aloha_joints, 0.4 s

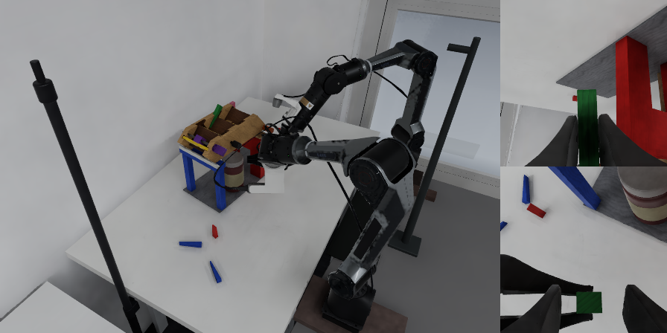R joints 47 96 -79 6 38 29, 298 51 199, 38 49 -78, 34 -86 -38, 38. L joints -17 84 -53 -53 46 -103, 289 77 164, 24 -67 -70, 90 42 -9, 11. Camera -27 787 775, 38 -68 -63, -87 -49 0
[-0.302, 1.467, -0.927, -0.933, 0.797, -1.799, 0.13, 0.827, 1.676, -1.378, 0.097, 0.666, 0.498, 0.43]

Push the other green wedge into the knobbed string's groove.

[-0.302, 1.467, -0.927, -0.933, 0.797, -1.800, 0.00, 0.828, 1.680, -1.376, 0.112, 0.653, 0.482, 0.42]
